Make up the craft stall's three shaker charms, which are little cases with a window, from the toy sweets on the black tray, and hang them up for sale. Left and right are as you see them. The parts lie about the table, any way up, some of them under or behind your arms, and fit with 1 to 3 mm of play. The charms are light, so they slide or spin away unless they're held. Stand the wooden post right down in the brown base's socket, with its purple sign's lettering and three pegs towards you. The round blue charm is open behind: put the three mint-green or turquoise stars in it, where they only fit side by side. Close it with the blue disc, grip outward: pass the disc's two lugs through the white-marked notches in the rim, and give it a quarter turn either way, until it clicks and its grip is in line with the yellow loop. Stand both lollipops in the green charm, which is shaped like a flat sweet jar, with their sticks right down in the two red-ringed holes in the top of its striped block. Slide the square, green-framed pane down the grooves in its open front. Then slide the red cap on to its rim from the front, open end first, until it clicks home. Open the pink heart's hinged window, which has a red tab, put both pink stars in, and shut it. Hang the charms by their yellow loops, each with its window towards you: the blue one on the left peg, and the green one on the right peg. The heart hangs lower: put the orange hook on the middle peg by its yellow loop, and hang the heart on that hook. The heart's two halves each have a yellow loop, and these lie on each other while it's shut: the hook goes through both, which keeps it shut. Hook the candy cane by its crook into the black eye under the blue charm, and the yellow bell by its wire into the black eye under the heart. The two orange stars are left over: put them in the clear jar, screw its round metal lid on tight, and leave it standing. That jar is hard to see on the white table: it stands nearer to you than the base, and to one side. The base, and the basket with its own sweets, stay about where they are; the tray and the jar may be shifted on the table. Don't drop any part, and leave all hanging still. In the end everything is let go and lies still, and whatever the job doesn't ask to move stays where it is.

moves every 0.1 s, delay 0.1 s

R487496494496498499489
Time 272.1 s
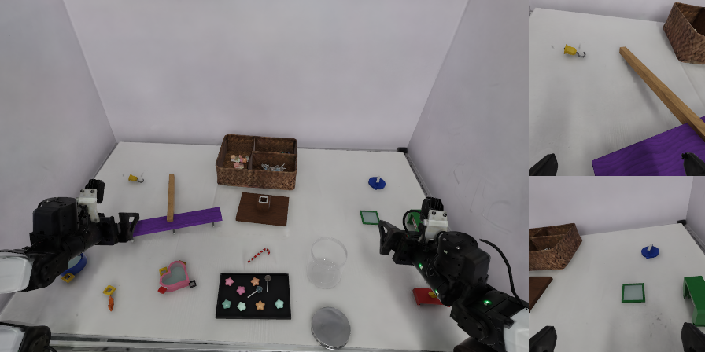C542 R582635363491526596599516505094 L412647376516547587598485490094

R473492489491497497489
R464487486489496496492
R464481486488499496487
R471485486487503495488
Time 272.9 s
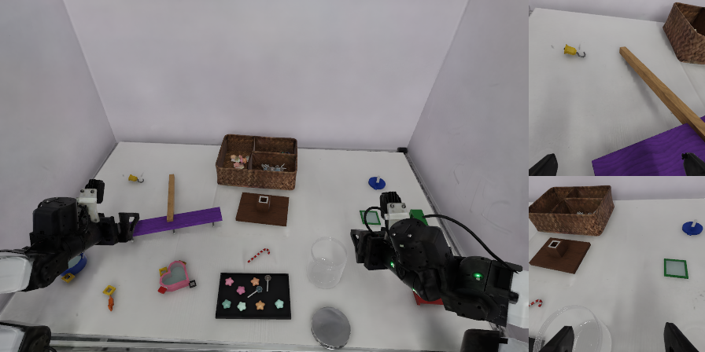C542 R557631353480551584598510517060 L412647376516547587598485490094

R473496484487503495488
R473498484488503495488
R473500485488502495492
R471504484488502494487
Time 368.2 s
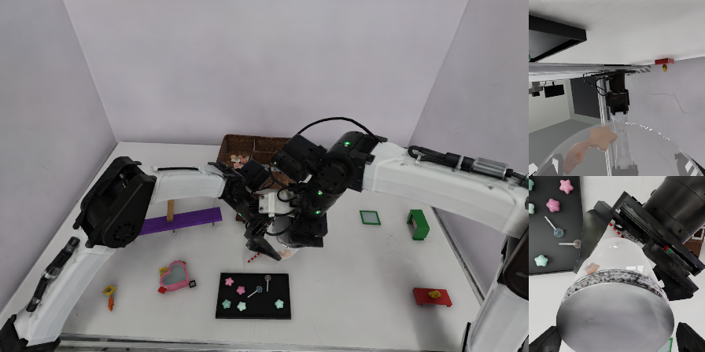C542 R520628354481595526504475597086 L520647355575534443563490577084

R498503504499514504490 L501498500
R498503504499514504490 L501498500
R498503504499514504490 L501498500
R498503504499514504490 L501498500
R498503504499514504490 L500498500
R498503504499514504490 L500498500
R498503504499514504490 L501498500
R498503504499514504490 L500498500
R498503504499514504490
R498503504499514504490
R498503504499514504490
R498503504500508502490
R498503504501502500490
R497500502
R497498500
R498495499
R498493499
R499493499
R499493500
R499495500
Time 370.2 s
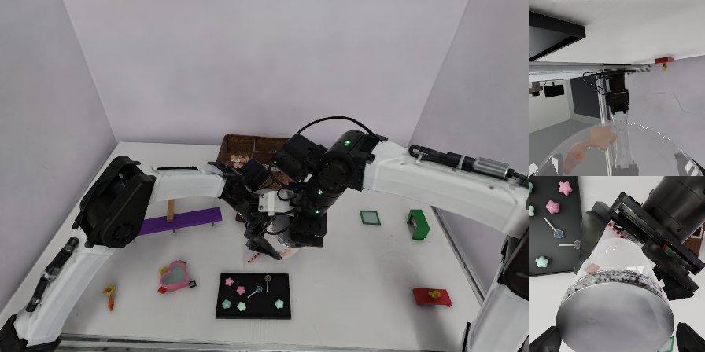C542 R520628354481595526504474597086 L520647355575534443563489577084

R499495500
R499496499
R498496499
R498496499
R499496499
R499496500
R499496500
R499496499
R498496499
R498496499
R499496499 L500501500500500500514
R499496499 L500501500500500500510
R499496499 L500501500500500500509
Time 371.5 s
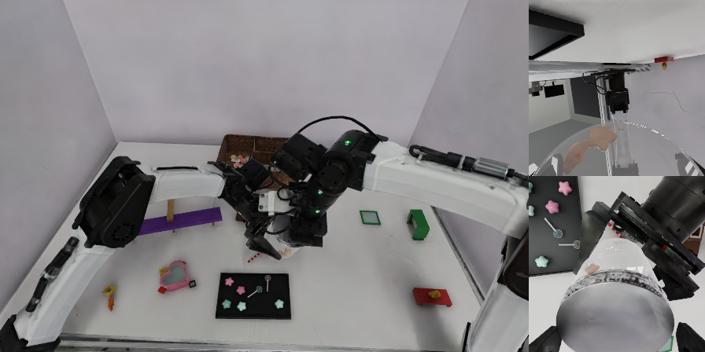C542 R520628354482595526504474597086 L521641354576528441564485575092

R499493499 L498520503501497508500
R499490499 L496548506499495515500
R498490499 L496553506498495516500
R498490499 L496552506498495516500
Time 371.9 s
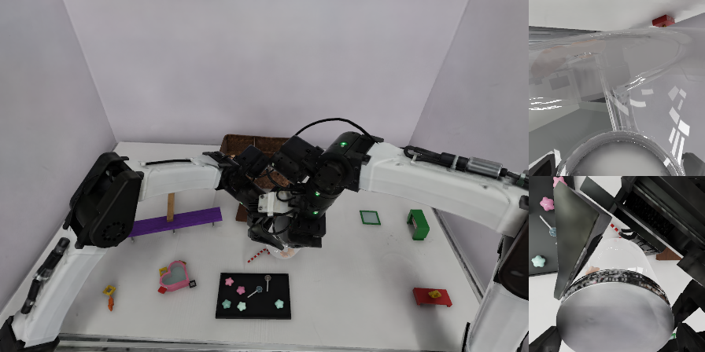C542 R521629354484595526506474596086 L522633353577524440564478574093

R498490499 L496550505498495516500
R497490500502499502490 L496545505499495514500
R497491501502498502490 L496533505501496511500
R498493501 L497519504502497508500
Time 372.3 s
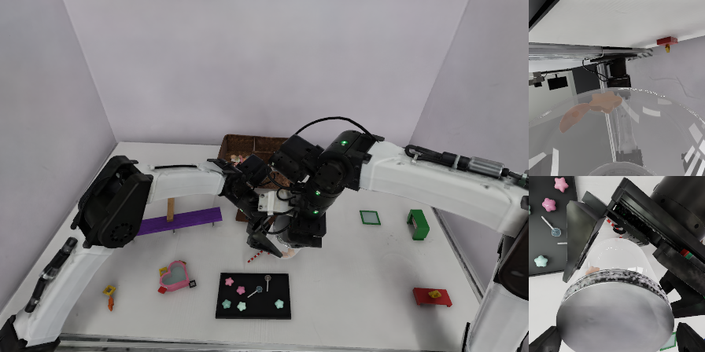C542 R520628354484595526507475596086 L521643353575528440565488575093

R500495501 L498510504503498505500
R500497501 L500505503502499502500
R500497500 L500501502
R500497500
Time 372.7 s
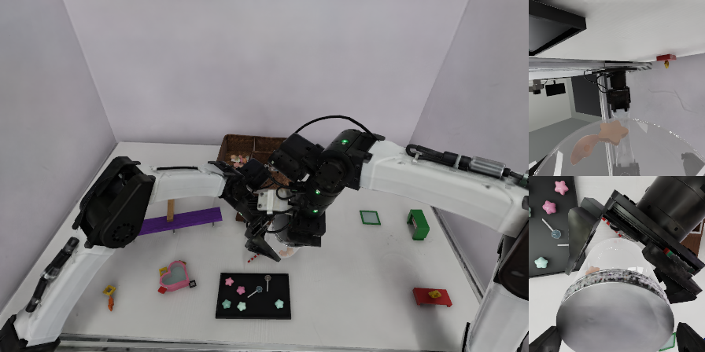C542 R520628354483595526507474596086 L520646354574533442564490576093

R500497501 L501498501
R500498501 L501498500
L501498500
L501498500
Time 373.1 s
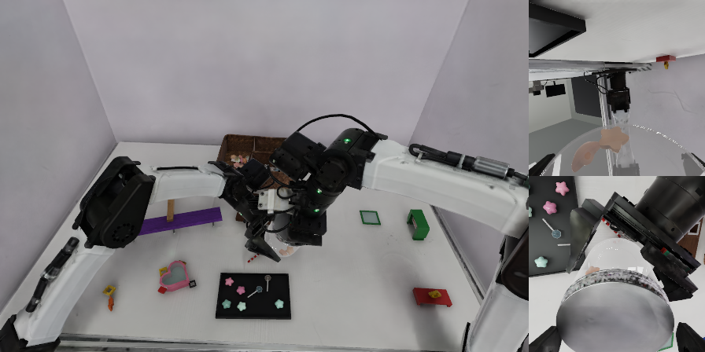C542 R520627354482595527506474596086 L520646354574533442564489576093

L501498500
L501498501
L501498500
L501498500
L501498500
L501498500
L490494509
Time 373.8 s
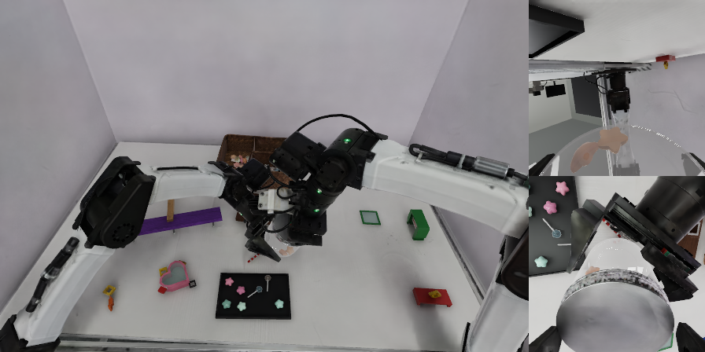C542 R520627354482595527506474596086 L520646354575533442564489576093

L481491517500499500500
L481490516
L477488517
L478487513
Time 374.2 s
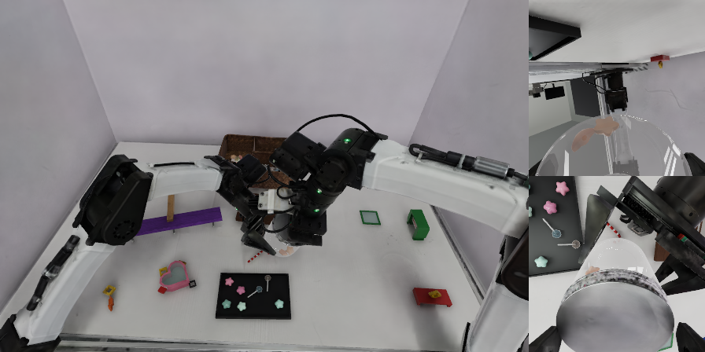C542 R520627354482595527506474596086 L517645359576534444563487577093

L480487510
L485489505
R501501499 L485490504497501500500
L486492501497501500500
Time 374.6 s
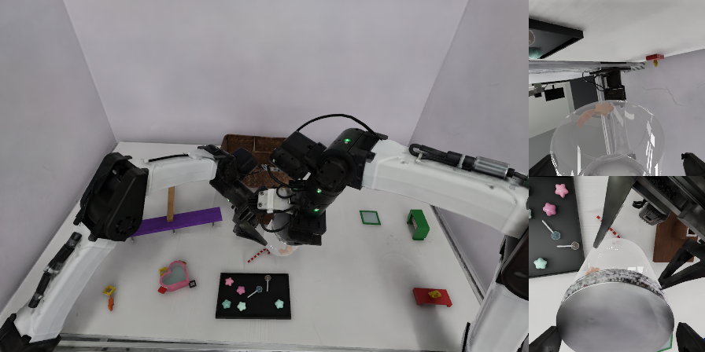C542 R520626354482594527506473596086 L512643363576535444563486577093

L488491502497501500500
L488491503
L489490504
L489491503497500500500
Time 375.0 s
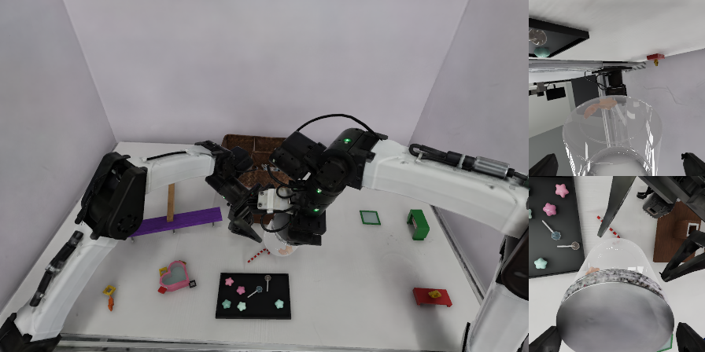C542 R520626354482594527506473596086 L509642365575535444563486576093

L489491502497500500500
L491491501497501500500
L494491500497501500500
L496493499497500500500
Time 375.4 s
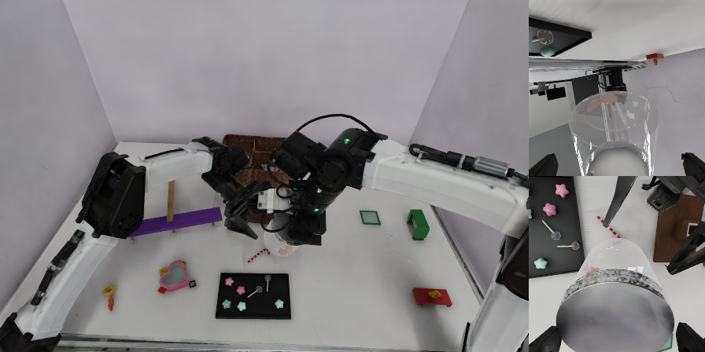C542 R520626354482594527506473596086 L507641366575535444563485576093

L496494496496500501500
L497494497496500501500
L497494496496500501500
L497494498
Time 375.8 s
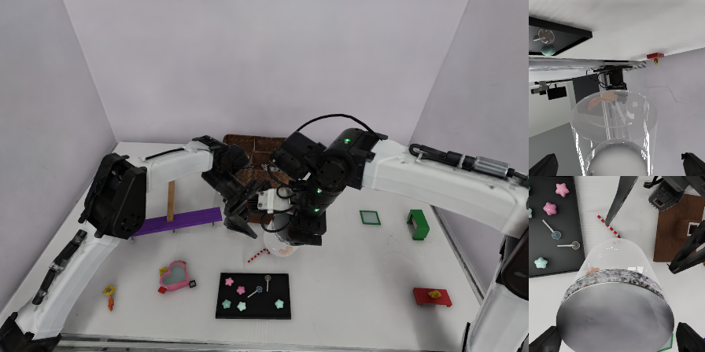C542 R520627354482595527506473596086 L507641366575534443564487576093

L498495499
L499496501
L500497501
L501498501
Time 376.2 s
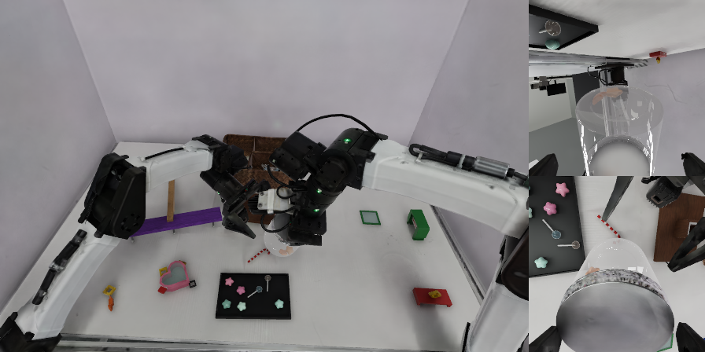C542 R520627354482595527506474596086 L506640365575533442564489576093

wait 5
R514505503497500498490 L497497503506500499500
R528508507495500497490 L493494506512501499500
R539512508493500495490 L490491508516501499500
R548514509492500494490 L487487510521502500500
